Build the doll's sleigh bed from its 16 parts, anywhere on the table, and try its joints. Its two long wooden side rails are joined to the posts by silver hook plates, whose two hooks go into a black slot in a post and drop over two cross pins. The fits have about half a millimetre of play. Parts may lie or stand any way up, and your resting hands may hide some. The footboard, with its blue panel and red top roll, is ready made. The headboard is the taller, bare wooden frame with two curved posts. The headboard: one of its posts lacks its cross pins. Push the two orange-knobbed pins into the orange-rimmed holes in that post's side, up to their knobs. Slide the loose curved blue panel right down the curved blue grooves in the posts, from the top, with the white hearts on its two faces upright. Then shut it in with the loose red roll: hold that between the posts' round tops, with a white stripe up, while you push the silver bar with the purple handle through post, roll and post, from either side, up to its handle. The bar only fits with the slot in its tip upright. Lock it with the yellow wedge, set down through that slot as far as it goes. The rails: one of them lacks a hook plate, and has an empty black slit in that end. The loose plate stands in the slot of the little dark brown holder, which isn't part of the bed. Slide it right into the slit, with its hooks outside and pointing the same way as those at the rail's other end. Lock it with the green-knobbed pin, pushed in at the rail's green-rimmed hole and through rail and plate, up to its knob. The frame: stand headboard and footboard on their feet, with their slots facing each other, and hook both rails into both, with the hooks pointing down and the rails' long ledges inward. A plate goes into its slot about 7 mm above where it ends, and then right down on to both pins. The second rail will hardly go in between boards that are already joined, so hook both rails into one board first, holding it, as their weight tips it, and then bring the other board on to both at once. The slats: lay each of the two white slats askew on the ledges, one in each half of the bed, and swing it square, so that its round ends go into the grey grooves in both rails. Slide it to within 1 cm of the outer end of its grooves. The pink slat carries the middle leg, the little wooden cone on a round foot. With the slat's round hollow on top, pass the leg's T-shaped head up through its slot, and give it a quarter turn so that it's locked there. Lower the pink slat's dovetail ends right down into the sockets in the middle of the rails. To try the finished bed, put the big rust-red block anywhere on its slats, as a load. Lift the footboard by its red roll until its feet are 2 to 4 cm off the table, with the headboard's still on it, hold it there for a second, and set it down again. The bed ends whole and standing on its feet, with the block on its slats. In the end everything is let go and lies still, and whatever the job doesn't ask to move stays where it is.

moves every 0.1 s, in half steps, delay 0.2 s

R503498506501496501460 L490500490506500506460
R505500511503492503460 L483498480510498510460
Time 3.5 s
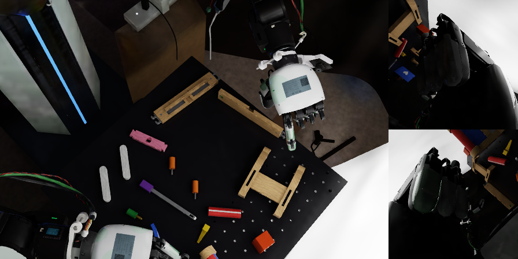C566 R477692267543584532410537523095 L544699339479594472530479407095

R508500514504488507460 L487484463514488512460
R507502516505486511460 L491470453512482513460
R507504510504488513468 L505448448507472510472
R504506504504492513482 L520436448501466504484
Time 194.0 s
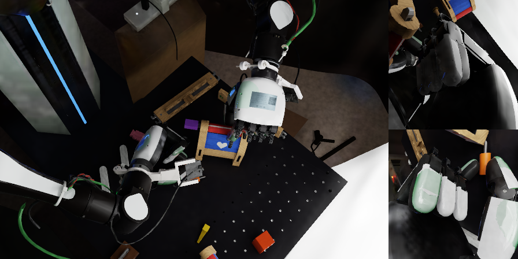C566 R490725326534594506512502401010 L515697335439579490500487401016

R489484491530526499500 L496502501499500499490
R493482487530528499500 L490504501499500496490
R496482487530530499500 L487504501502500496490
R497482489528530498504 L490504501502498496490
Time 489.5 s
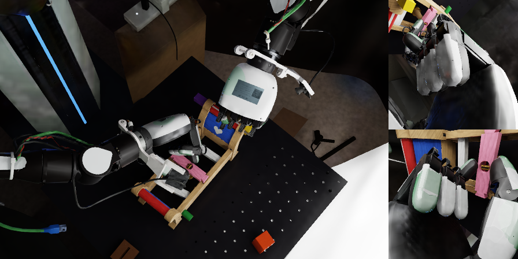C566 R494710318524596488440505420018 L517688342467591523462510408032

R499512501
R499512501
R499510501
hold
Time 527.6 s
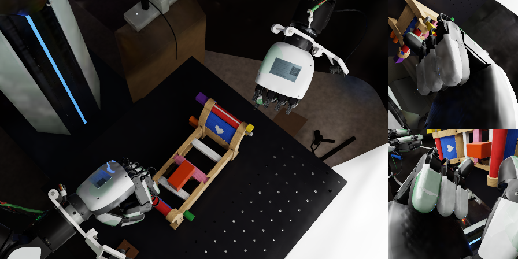C566 R473695295532590528443542430036 L534686352467592523463510408033

R497496497500500500505
R497500500500500500505
R500500500500500500505
R499500499500500500505
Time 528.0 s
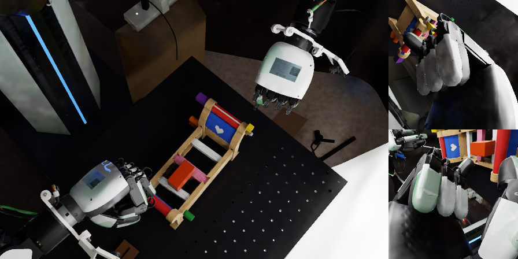C566 R472692294533590528443543430036 L534686352467592523463510408033

R499498499500500500505
R500500500500500500505
R500500500500500500505
R500500500500500500505
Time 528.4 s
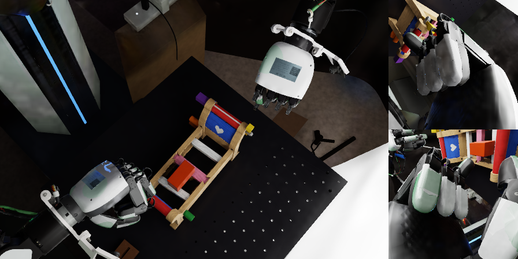C566 R472692293533590528443543430036 L534686352467592523463510408033

R500500500500500500505
R500500500500500500505
R500500500500500500505
R500500500500500500505
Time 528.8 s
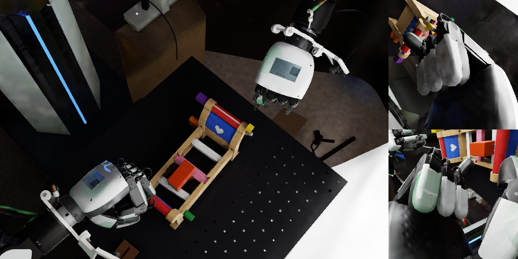C566 R472692293533590528443543430036 L534686352467592523463510408033

R500500500500500500505
R500500500500500500505
R500500500500500500505
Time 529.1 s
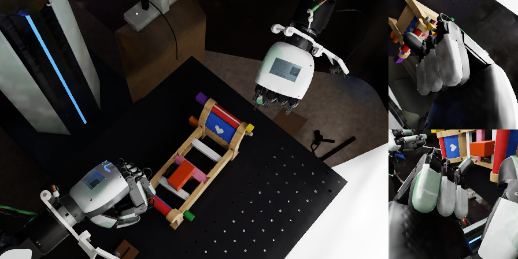C566 R472692293533590528443543430037 L534686352467592523463510408033

done
